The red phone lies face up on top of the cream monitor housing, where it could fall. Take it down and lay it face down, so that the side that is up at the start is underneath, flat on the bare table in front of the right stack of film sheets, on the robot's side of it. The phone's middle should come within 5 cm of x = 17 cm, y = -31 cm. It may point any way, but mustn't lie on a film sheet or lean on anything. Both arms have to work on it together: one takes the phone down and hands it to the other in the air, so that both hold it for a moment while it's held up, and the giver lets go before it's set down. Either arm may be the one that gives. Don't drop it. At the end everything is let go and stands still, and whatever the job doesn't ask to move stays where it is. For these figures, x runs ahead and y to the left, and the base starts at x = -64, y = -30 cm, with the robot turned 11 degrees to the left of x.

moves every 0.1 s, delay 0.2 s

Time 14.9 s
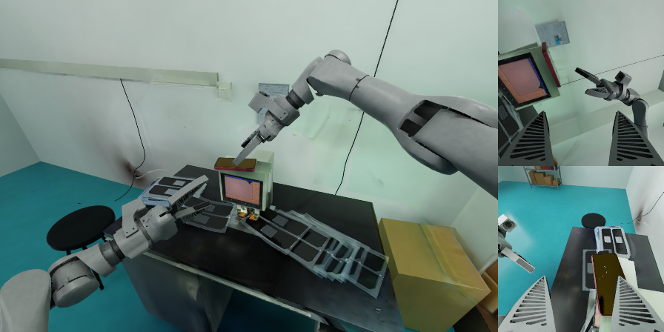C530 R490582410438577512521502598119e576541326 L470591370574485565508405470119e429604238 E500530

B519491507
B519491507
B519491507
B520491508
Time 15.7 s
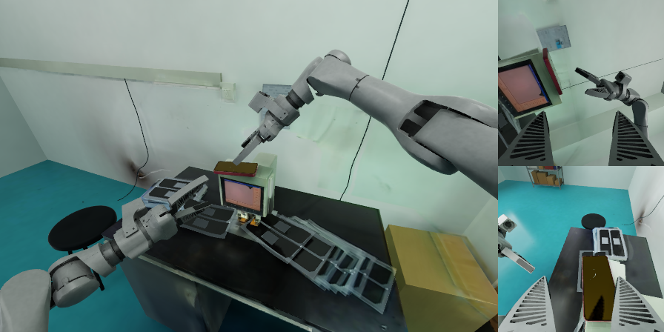C530 R490582410438577512521502598119e576541326 L470591370574485565508405470119e429604238 E500530

B520491507
B520491507
B520492507
B520492507
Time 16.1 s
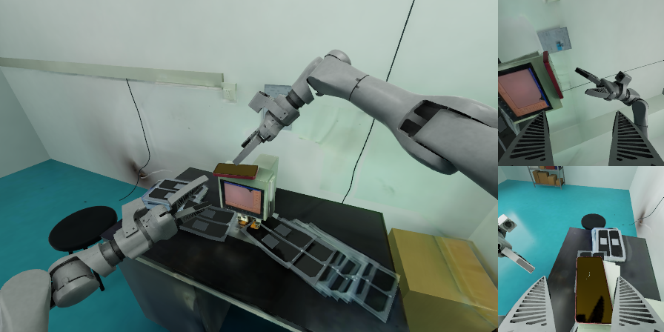C530 R490582410438577512521502598119e576541326 L470591370574485565508405470119e429604238 E500530

B515494505
B510495503
B506497502
hold
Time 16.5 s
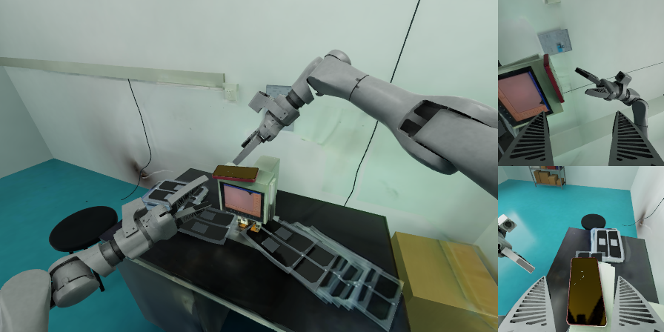C530 R490582410438577512521502598119e575541326 L470591370574485565508405470119e428604238 E500530

hold
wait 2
R497508502
R494517504
R488530504500498500495
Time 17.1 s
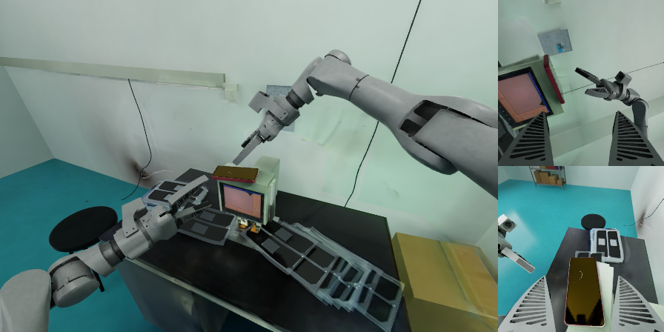C530 R490582410438577512521501598119e575541326 L470591370574485565508405470119e429604238 E500530

R485538504500497500495
R482535503499498500492e484506500
R481530501499499500495e485504500
R485516504501500500495
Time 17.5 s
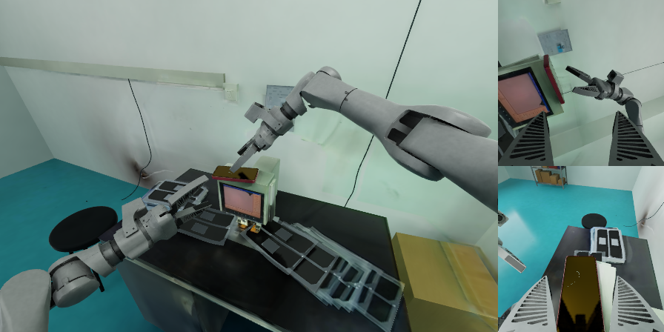C530 R486593412437577511519502598113e571544326 L470591370574485565508405470119e429604238 E500530

R488514501
R492513499
R495510499
R497507499
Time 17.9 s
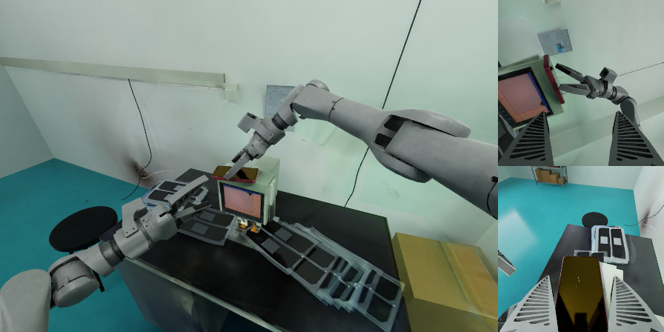C530 R481600413437577511519501598107e566546326 L470591370574485565508405470119e429604238 E500530

R499505499
R500504499
R500503499
R500503499
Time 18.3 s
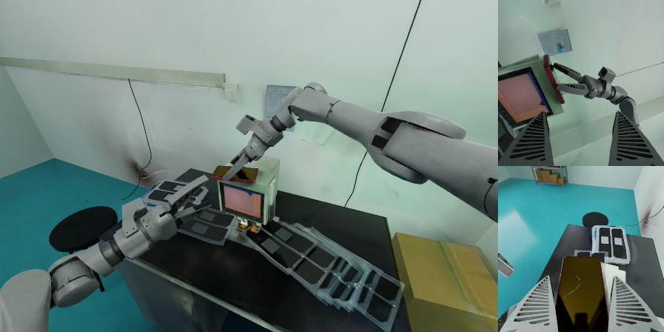C530 R480601413437577511519501598107e565546326 L470591370574485565508405470119e429604238 E500530

R500503500
R500503500
R500503499
R500503499
R500503499
R500503500
R500503500
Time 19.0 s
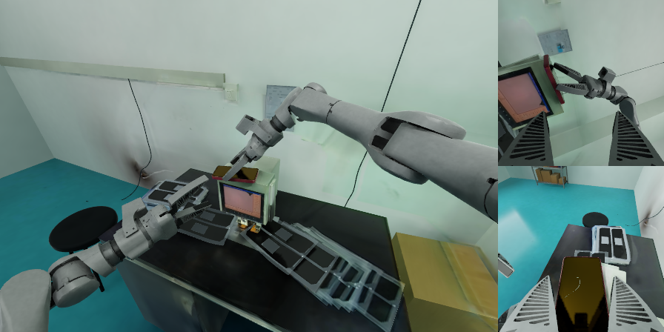C530 R479601413437577511519501598107e565546326 L470591370574485565508405470119e429604238 E500530

R500503499
R500503499
R500503499
R501503500
R501503500
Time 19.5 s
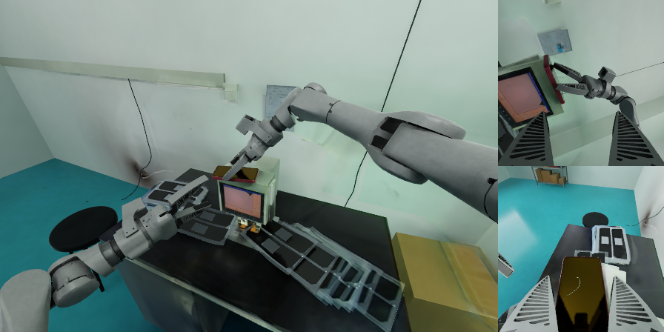C530 R479601413437577511519501598107e565546326 L470591370574485565508405470119e429604238 E500530

R500503499
R500503499
R500503499
R501503500
R501503500
R500503499
R500503499
R500503499
R500503499
R500503499
R500505499500500499490
R500507499500500499490
R500508499499500500495
R501507499499500500460
